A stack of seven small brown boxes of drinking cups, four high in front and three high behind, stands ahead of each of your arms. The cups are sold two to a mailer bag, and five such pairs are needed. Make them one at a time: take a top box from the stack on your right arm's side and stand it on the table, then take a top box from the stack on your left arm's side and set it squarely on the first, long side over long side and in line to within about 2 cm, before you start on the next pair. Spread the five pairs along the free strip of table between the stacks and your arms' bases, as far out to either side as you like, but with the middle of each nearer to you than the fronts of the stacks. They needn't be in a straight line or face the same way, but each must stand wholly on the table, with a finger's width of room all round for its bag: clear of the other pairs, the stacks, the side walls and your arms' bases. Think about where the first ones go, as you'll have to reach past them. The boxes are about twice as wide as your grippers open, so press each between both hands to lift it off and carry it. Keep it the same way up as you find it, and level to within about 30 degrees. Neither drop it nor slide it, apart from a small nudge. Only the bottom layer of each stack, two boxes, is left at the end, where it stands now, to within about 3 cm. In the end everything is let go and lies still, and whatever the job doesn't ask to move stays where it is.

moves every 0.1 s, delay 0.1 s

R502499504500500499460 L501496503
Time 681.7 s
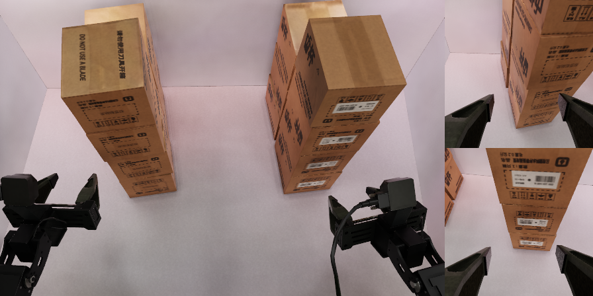C564 R558669308477558578597506524069 L432663314511544589599487494069

R504499508499501497460 L503492506499501501500
R507499514499502494460 L504483511500502503500
R510496520499503492471 L506475514501503504500
R514493525501503490484 L508465517502503506500
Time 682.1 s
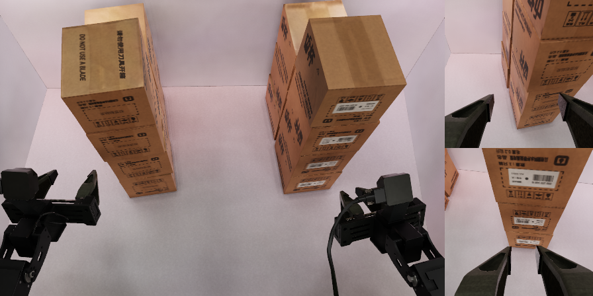C564 R559670310480561577597502524018 L432661316510545589599489494069

R518493528501503488500 L509458519504503507500
R525491529503503485500 L509449518507503510500
R529488528505504484500 L509443516510502510500
R532485524508503483500 L510437512514503510500
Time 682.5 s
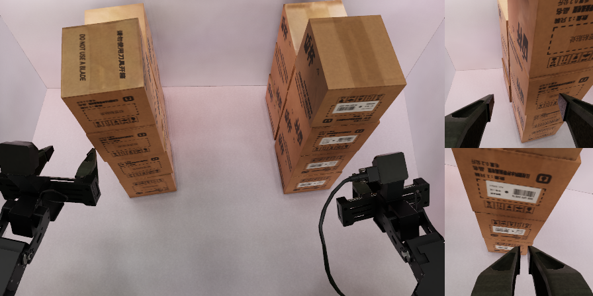C564 R566669320494562578597484520007 L435645322508541591600499492069

R533482521510503482500 L511434509518503510500
R532481516511502483500 L514435506521505508500
R530482513512501484500 L519435505522507507500
R526483514513500486500 L527444506521511505500
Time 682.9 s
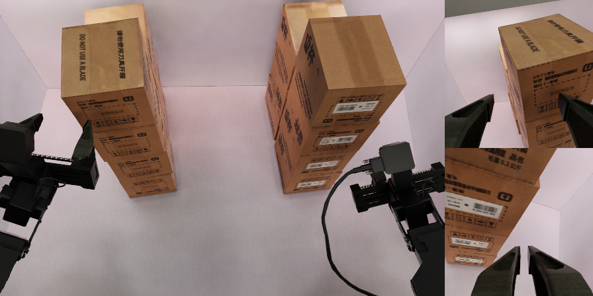C564 R575665325505553585593466516007 L439627324509525597599510488069

R523486514512499488500 L533451508520513504500
R518488517512497491500 L541463511518516502500
R516488519513497492500 L546470513517518502500
R514486520514496494500 L548478515515519501500
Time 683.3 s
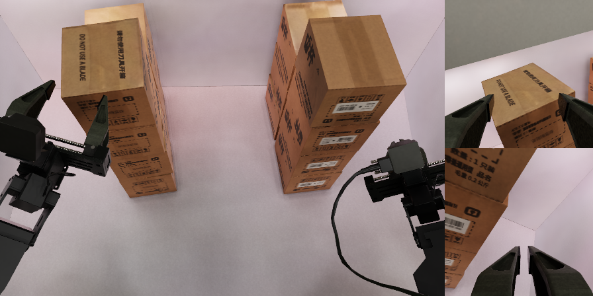C564 R582659331509538592587452511007 L450613328524504597595518476069

R512485521514495494500 L548482516514519501500
R511482522514493493500 L548486515513520502500
R511479523514491491500 L548488515512520502500
R509475523515489490500 L548490513510520504500
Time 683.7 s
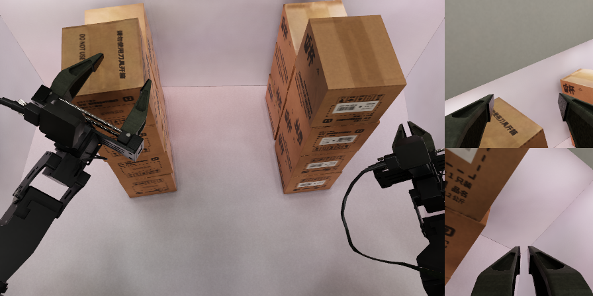C564 R585655338504522597582443509007 L467610334546491588587526457069

R506475522514487488500 L548491511509519506500
R501476519512485487500 L546493508508518509500
R499477517511485486500 L544495505507517510500
R497481513508485486500 L540497503505515511500
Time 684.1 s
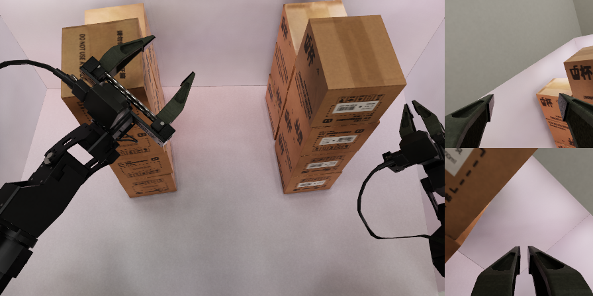C564 R586649346490508599571431513007 L483610339566490575572537442069

R496483511507485486500 L537498502504513512500
R496484508506484486500 L534499501504512512500
R496485507505484487500 L533501501503511512500
R496485505505485487500 L532503501502510512500
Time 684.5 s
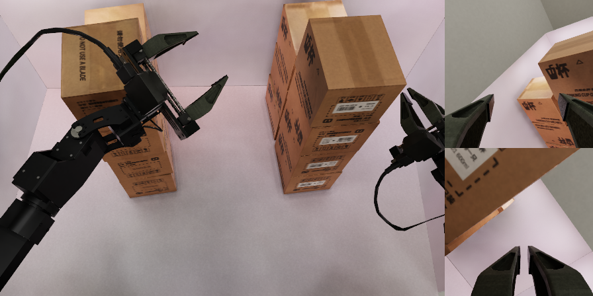C564 R583645350471505596555419521007 L496613342577500563555548432069

R496485503505485487500 L531503501501509512500
R496484502505484488500 L530506500501509513500
R497483501505484487500 L530506500500508513500
R497484500505484487500 L530509499500508513500
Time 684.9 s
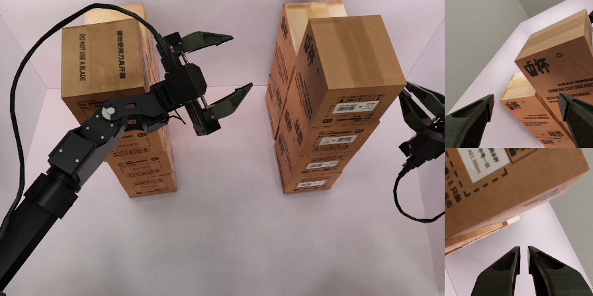C564 R580642351453506588538411526007 L507619343583516554539554425069

R497483498505484487500 L530509499500507513500
R497484497505484487500 L529511499499506514500
R498484497505485487500 L529513499498505514500
R499486496504486488500 L525512499499504513500
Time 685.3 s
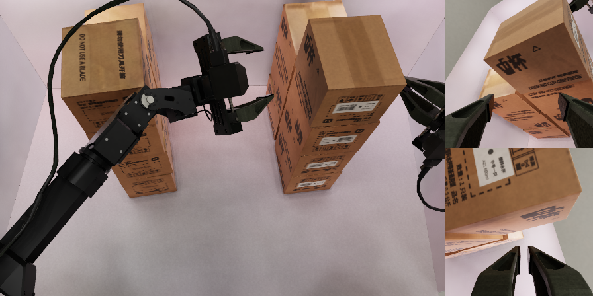C564 R577639351435512575516405528007 L519630344582536544520555419069

R500488496503488489500 L522510499500503511500
R501489497503490491500 L518504499501502508500
R501491497503492493500 L516502499501502506500
R502492498503495495500 L511497500501501504500
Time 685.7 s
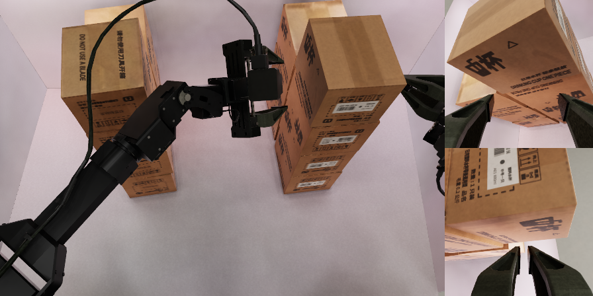C564 R576637350427517566503404528007 L525637345577549541510554416069

R503492499502497496500 L508494499501501502500
R504492499502499498500 L505488499
R503492499 L503486498502500498500
R503492499 L502483498503499497500
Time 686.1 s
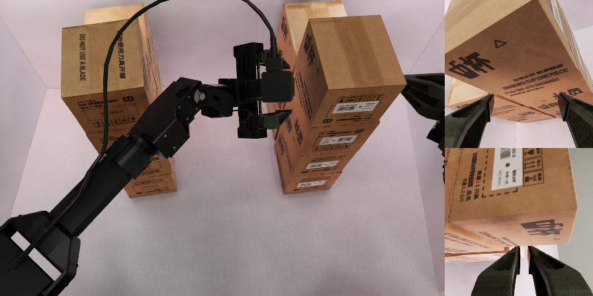C564 R576637350424519562498404528007 L527641346575554539506553415069

R504492500502502499500 L502482497503499496500
R503493500 L501481497503500496500
R501494499 L501482496502500496500
R501496499 L501484497502500497500
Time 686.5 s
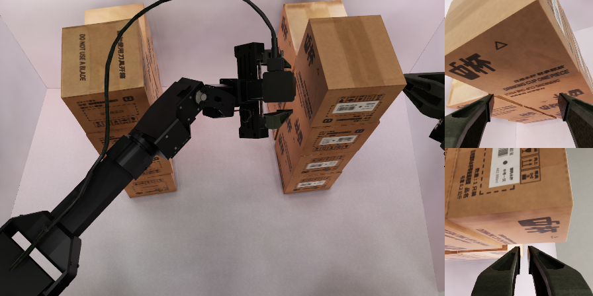C564 R576636350425519563498404527007 L528641346575553539506553416069

L500486498502500498500
L499488498
L499494499
L499497499
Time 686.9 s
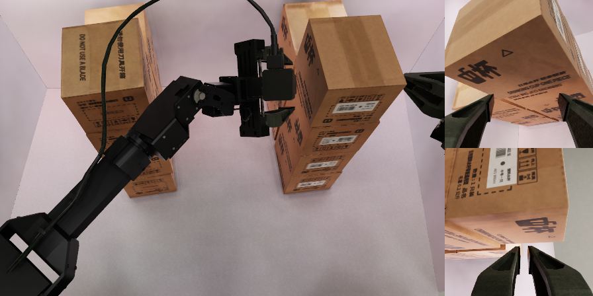C564 R577636349425519563498404526007 L528638345576551540507554416069

hold
hold
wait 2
R493500502500499500500 L510505503
R486500503 L520509506499499501500
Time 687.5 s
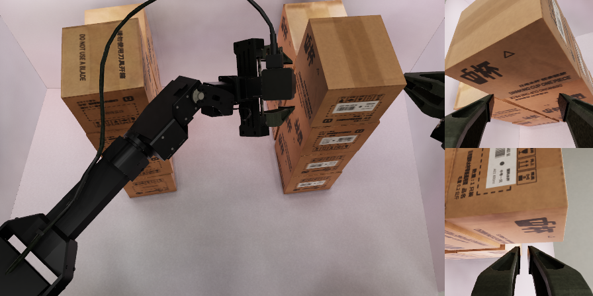C564 R577635350425519564498404526007 L528636345576550541508555417069

R479503502500498500500 L526511506
R474505501499497501500 L527511506
R469506498498495501500 L527510497500502501500
R466505496499493501500 L528511488499503501500
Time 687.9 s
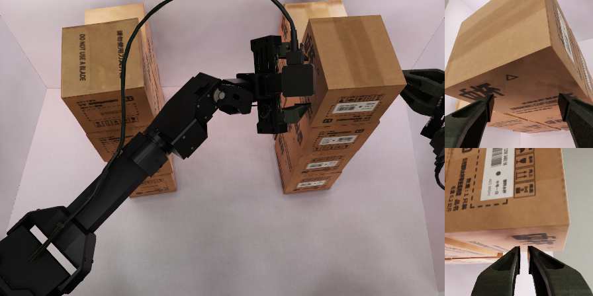C564 R571635350425519563498403526007 L536636346576550541509555417069

R469503495499493501500 L525510484498504501500
R466503493499491501500 L525510481498505501500
R466504493499490501500 L523509481498505500500
R466503493499490501500 L522509481498505500500
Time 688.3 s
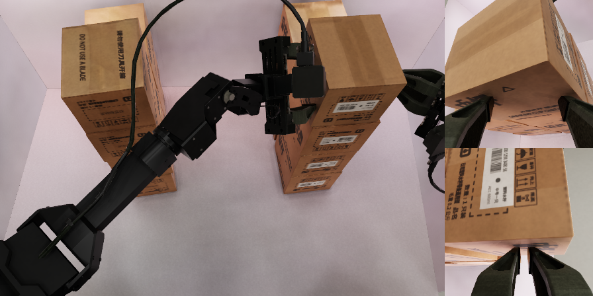C564 R570635351426518564499403526007 L538637346576551541508555417069

R468503493499490500500 L521509482498505500500
R469503493499490500500 L520508484499505500500
R469499493500490500500 L520505483499505500500
R469494493500490500500 L519503483498505500500
R467489490500490500500 L516493479499505499500
R465484487501489500500 L513484476500504498500
R461482483501489500500 L508485472499504499500
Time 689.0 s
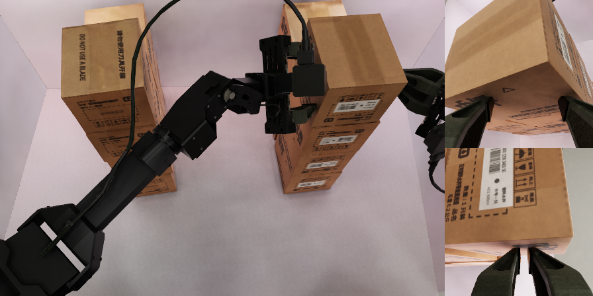C564 R570634350426519564499404527007 L538636346575551541508554416069

R459483479500488501500 L505485468499505499500
R462490483500488500500 L508491472499505499500
R467496488500489500500 L512498477499505499500
R469500492500490500500 L516503480499505500500
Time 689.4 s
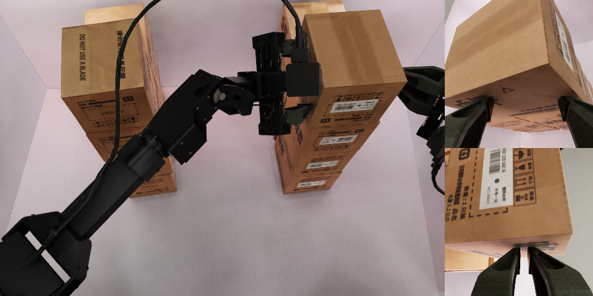C564 R567629347425518563499403526007 L535631342576551541508555417069

R470500492500490500500 L516503481499505500500
R470500492499490500500 L516503481499505500500
R470501492499490501500 L517502481499505499500
R470500493500490501500 L516502482499504499500
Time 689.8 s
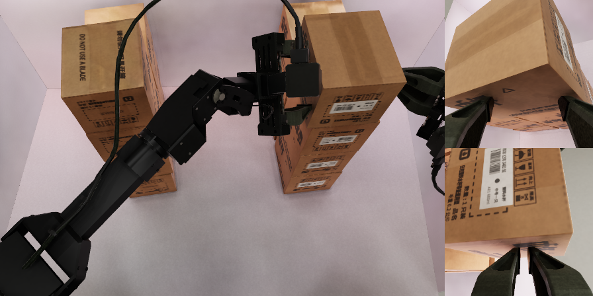C564 R567629347424518563499404526007 L535631342575551541508555417069

R470500493500490501500 L517503481499505499500
R466497486500490501500 L512499476499505499500
R461495480499489501500 L506495471499505499500
R454491472499488502500 L497492464499505500500
R450490466499487502500 L491491459499505500500
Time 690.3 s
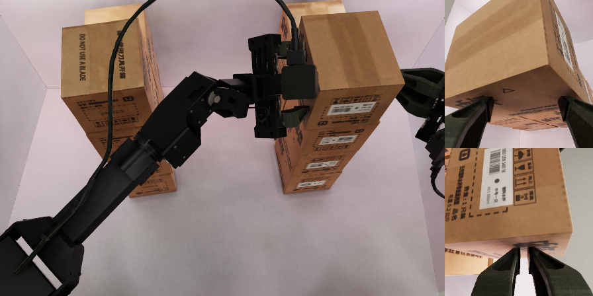C564 R565627344424518562499403526007 L532629340576551541508555417069

R443491458499486502500 L481494453498504500500
R439492453498485503500 L474496451498504501500
R433498449498484503500 L466502449497503501500
R430504448498484503500 L460509451497502502500
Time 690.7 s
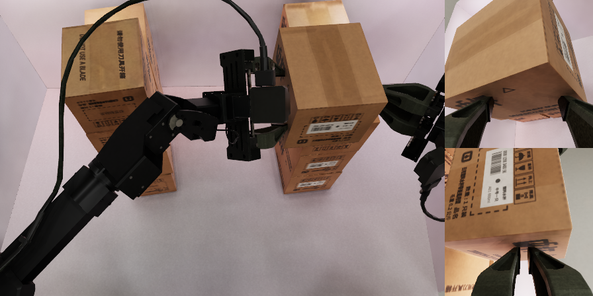C564 R551622330419516557499404526007 L519624325576551541508555417069

R426513451498484503500 L455519456497502502500
R426519453498484503500 L453528462496501503500
R425528459497484503500 L453535468496501504500
R426534462497484503500 L453541473495500504500
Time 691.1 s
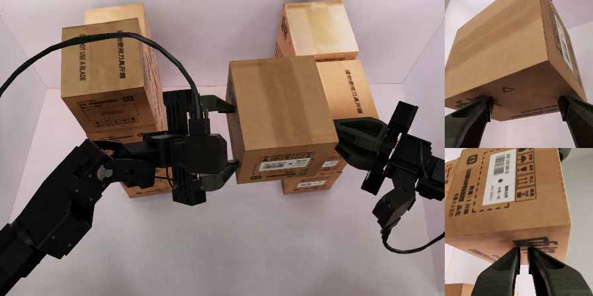C564 R534625318414514549499403526007 L501626313574552542508555417069

R427541467497484502500 L453546479495500504500
R427547471496485501500 L454547481494500504500
R427547472496486500500 L453547485494499505500
R427546471496487500500 L453545487494498504500
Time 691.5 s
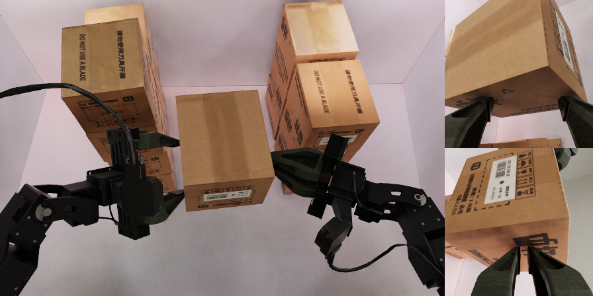C564 R510638310409512539498403526007 L478639305569557545508556417069

R428540472497489500500 L454540489493499504500
R428535472497490500500 L454537490493499503500
R430529471498490500500 L457531491493499502500
R431525471498491501500 L458528491494499501500
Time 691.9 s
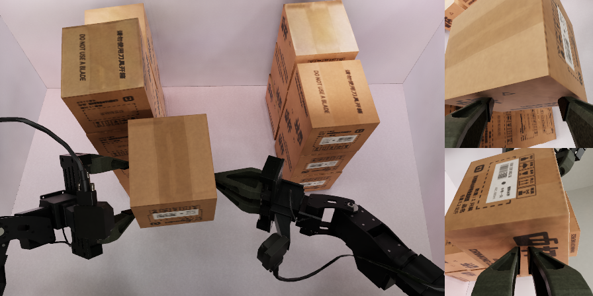C564 R490650306407512535497403526007 L458650301561563548507556417069

R432521471499492501500 L459525492495498501500
R432519470500492501500 L459524492495497500500
R432520469500493500500 L458527492495497499500
R431521467500493500500 L456529493494497498500
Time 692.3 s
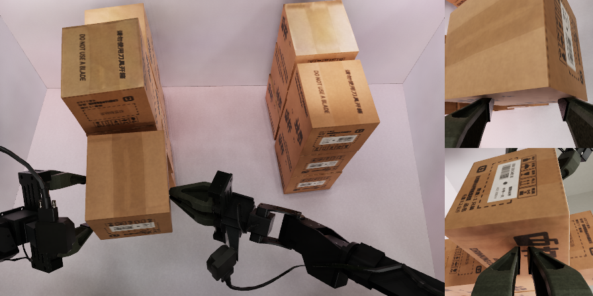C564 R471658304407513533496404526007 L439657298552569551508556417069

R429524465501494500500 L455533491495495498500
R429527464501495500500 L455536489496495497500
R428530463502495500500 L456543489496493497500
R429534463502495500500 L458548490496492496500
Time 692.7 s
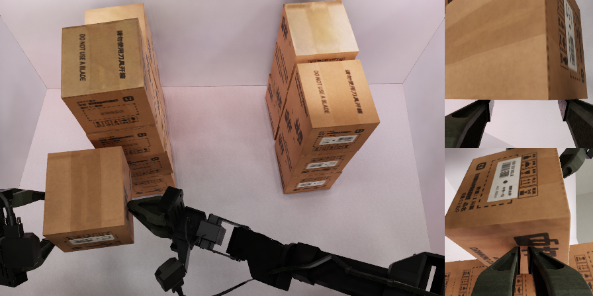C564 R452668301408515536494404527007 L420668294541573555511555417069

R432539467502495499500 L464553495497491496500
R433540470503495499500 L468557499497490495500
R437542475504496499500 L477561507497489494500
R441543479505496498500 L485563513497489494500
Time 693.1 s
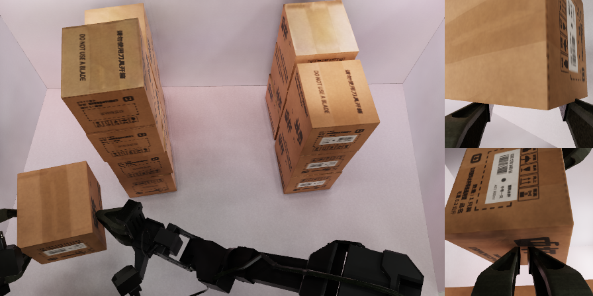C564 R436683303410518539492404527007 L405683292530576558520554418069

R446543483505496498500 L494564519498490493500
R448543485505495497500 L500564522498490493500
R452541485506494497500 L508562524498491492500
R454538484506494497500 L513560524498492492500
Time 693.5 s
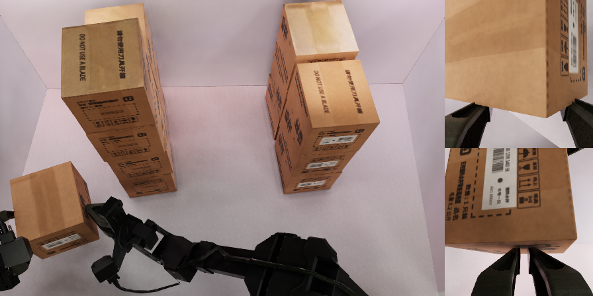C564 R424702313414522546490404526007 L394703299518577562531555423069

R457532475506492498500 L517552519498494492500
R459524468505491499500 L521545515497496492500
R462515459505490499500 L523536510498498491500
R464509454505489500500 L525530507498500492500
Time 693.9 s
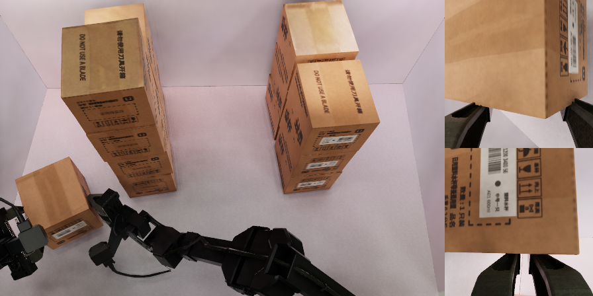C564 R419718324418524552487404525007 L391719306511577563540555427069

R465503448505488500500 L525523503499502492500
R466499445504487500500 L527519500498504492500
R467493442504487501500 L527513499499505493500
R468490442504487501500 L526509499499506494500
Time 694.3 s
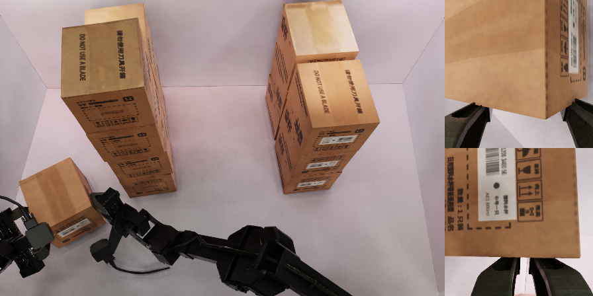C564 R419722326418525552487404525007 L391724307510577563544554428069

R468489441504487501500 L527507499499506494500
R468488441504487501500 L527507499499506494500
R467487441504487501500 L527507499499506494500
R468488441504487501500 L527507499499506493500
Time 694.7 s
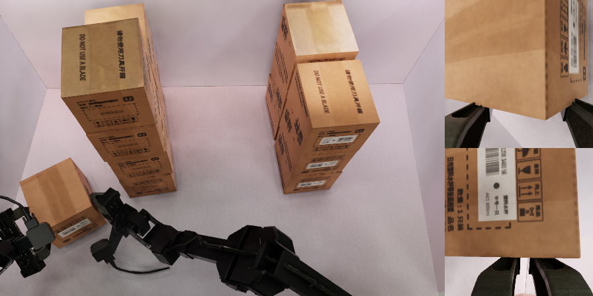C564 R419722326419525552487404525007 L391724307509577564544554428069

R468488441504487501500 L527506499499507494500
R468488441504487501500 L526506499499506494500
R468492440506486502500 L526510498501505494500
R467497438507485503500 L526514496503504495500
R467498438507485503500 L527515495502504495500
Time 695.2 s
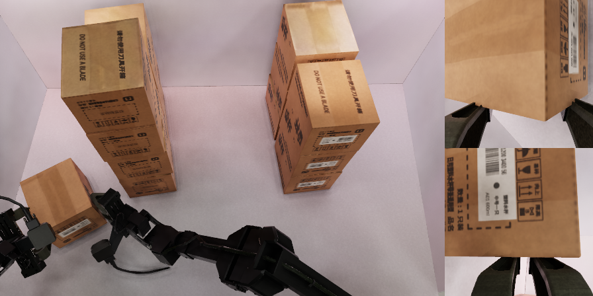C564 R419723326418523552487404523007 L391726307508576564543555429069

R467496438506485503500 L526513496502504494500
R467493439505486502500 L526510497501504494500
R467491439504486501500 L526508496500504493500
R483490465503491500500 L515506494499502494500
